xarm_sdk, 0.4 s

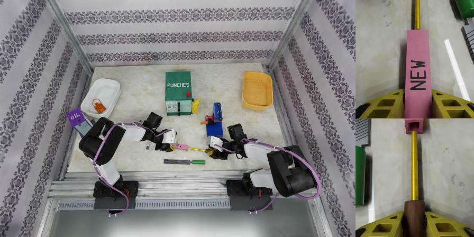R 176 -142 14, 12 70 -70, 98 -18 0, 18. L 209 38 13, -12 -72 -68, -98 17 -1, 22. Camera -162 3 957, 49 1 -87, -1 -100 -2
right.set_servo_cartesian([176.1, -142.2, 14.2, -179.6, -45.4, 79.5])
right.set_gripper_position(163)
left.set_servo_cartesian([208.5, 38.1, 12.7, -179.5, -47.0, -100.4])
left.set_gripper_position(200)

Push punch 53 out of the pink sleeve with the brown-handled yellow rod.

right.set_servo_cartesian([176.3, -142.1, 14.2, -179.8, -45.5, 79.6])
right.set_gripper_position(0)
left.set_servo_cartesian([208.8, 25.8, 7.8, -178.8, -46.4, -100.4])
left.set_gripper_position(0)
